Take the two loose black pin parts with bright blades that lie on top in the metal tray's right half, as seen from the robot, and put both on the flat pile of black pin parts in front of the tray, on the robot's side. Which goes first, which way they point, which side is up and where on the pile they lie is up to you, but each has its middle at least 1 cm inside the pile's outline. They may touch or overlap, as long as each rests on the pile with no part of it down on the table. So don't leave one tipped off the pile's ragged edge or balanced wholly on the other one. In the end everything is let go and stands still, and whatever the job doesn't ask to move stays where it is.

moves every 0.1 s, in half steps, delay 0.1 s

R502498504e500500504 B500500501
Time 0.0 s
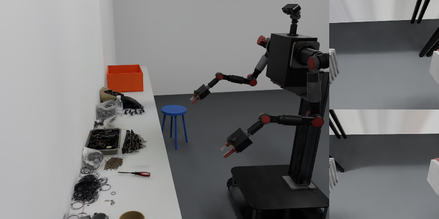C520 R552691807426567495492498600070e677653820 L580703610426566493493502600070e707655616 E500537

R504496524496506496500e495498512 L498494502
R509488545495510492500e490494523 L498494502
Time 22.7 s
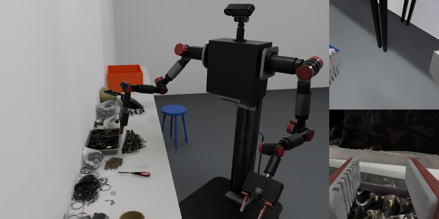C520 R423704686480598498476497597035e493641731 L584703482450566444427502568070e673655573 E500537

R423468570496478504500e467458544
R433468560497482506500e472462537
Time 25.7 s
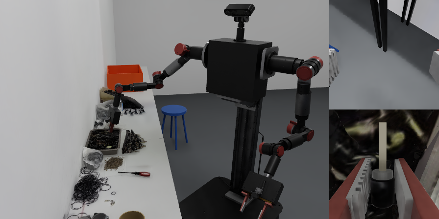C520 R404711702476596489458500591017e487635737 L584703482450566444427502568070e673655573 E500537

R500500500500500500483
R500492500
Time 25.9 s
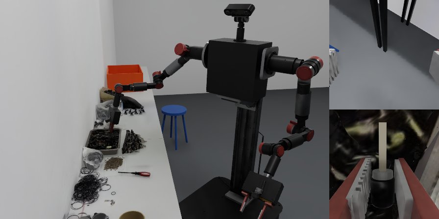C520 R404711702476596489458500591017e487635737 L584703482450566444427502568070e673655573 E500537

R500486500
R500478500
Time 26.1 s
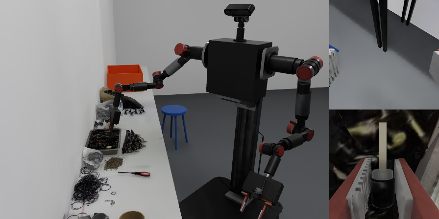C520 R404711702476596489458500591017e487635738 L584703482450566444427502568070e673655573 E500537

R501474499
R501472499
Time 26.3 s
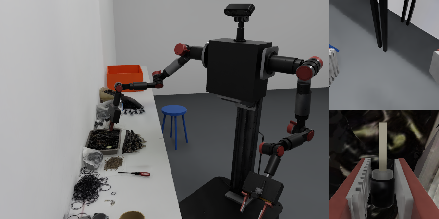C520 R404708701476596489458500591017e487634738 L584703482450566444427502568070e673655573 E500537

R504472499
R506474497
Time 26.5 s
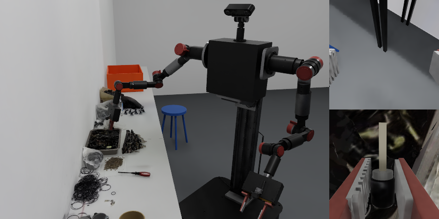C520 R405705701476596489458500591017e487634739 L584703482450566444427502568070e673655573 E500537

R507474496
R509474495
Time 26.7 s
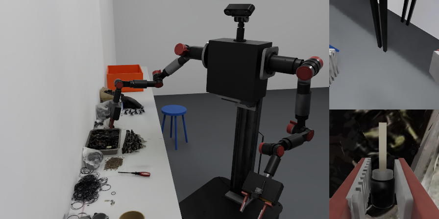C520 R405702701476596489458500591017e487633740 L584703482450566444427502568070e673655573 E500537

R509476495
R504488496
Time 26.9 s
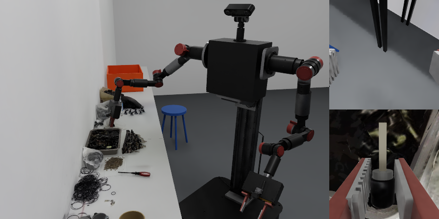C520 R406700700476596489458500591017e487633740 L584703482450566444427502568070e673655573 E500537

hold
hold
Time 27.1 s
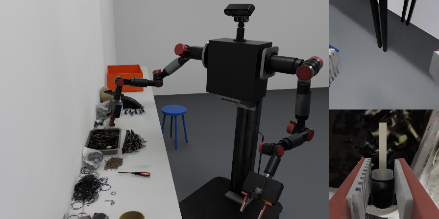C520 R407699700476596488458500591017e487633741 L584703482450566444427502568070e673655573 E500537

hold
R509502495e504504499
R536510477503500500490e517514498
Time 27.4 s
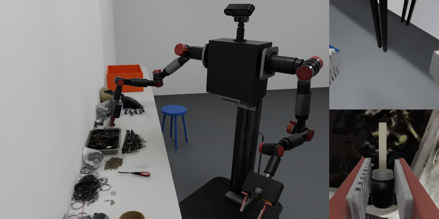C520 R407699700476596488458500591017e487633741 L584703482450566444427502568070e673655573 E500537

R569520457504498499490e533524500
R598526444e547530500
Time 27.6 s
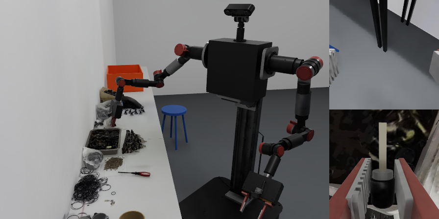C520 R411699697475596489458499591017e490635741 L584703482450566444427502568070e673655573 E500537

R615524439e559534502
R622518440e562532502
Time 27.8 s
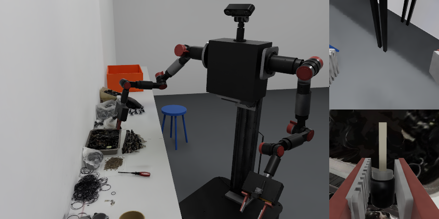C520 R422702690476596490458499591017e495638741 L584703482450566444427502568070e673655573 E500537

R615508447e559526502
R593502459497500500490e549518503
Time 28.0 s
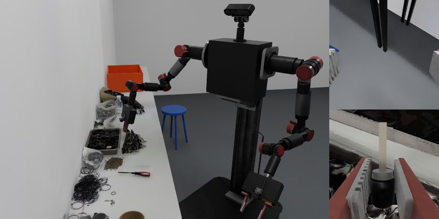C520 R435703684476597490458499591017e502641741 L584703482450566444427502568070e673655573 E500537

R559500475e532510502
R524500491e513504502
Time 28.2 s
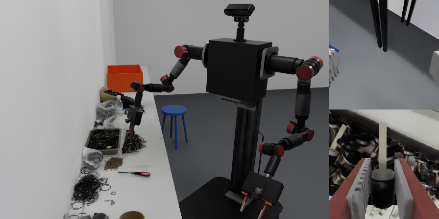C520 R443703680476596489458500591017e506642742 L584703482450566444427502568070e673655573 E500537

R504500499
hold
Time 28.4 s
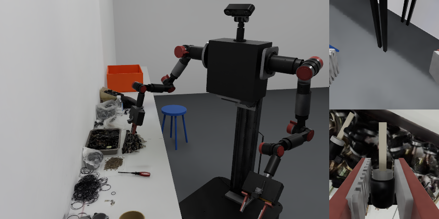C520 R446704680477597489458500591017e507643742 L584703482450566444427502568070e673655573 E500537

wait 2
R500510500
R501520499
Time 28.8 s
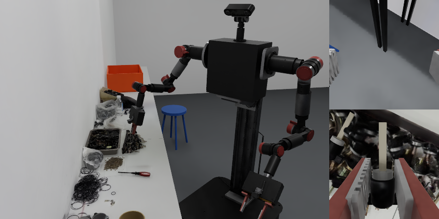C520 R445704680476597489458500591017e507643742 L584703482450566444427502568070e673655573 E500537

R500524500
R500524500
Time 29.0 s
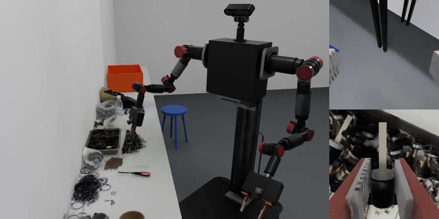C520 R445706680476596488458500591017e508643742 L584703482450566444427502568070e673655573 E500537

R499524499
R499524499501502501490
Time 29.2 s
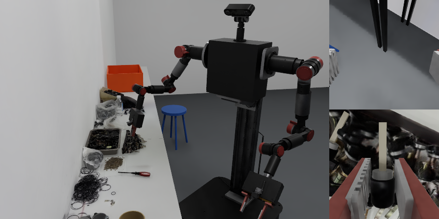C520 R445708680476596489458500591017e509644741 L584703482450566444427502568070e673655573 E500537

R500522500
R500522500
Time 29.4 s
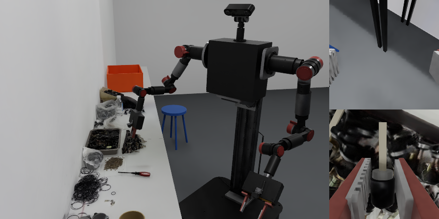C520 R445711680475596489459500591017e509644741 L584703482450566444427502568070e673655573 E500537

R500520500
R500518500
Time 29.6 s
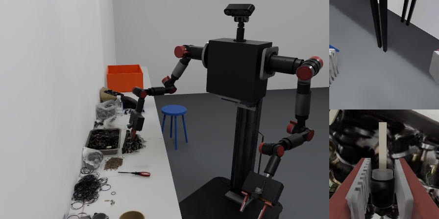C520 R445713679475596489459500591017e510644740 L584703482450566444427502568070e673655573 E500537

R500512500
R500506500
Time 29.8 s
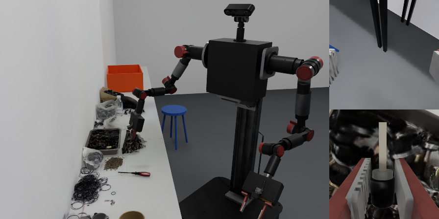C520 R445715679475596489459500591017e510645740 L584703482450566444427502568070e673655573 E500537

R500502500500500500519
R500502500500500500519
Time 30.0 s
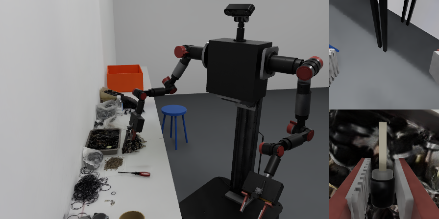C520 R445715679475596489459500591019e510645740 L584703482450566444427502568070e673655573 E500537

R500500500500500500514
hold
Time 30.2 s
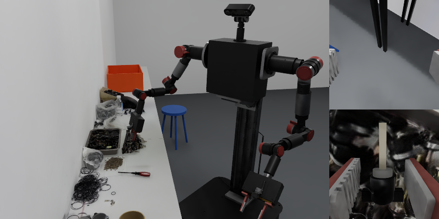C520 R445715679475596489459500591034e510645740 L584703482450566444427502568070e673655573 E500537

hold
hold
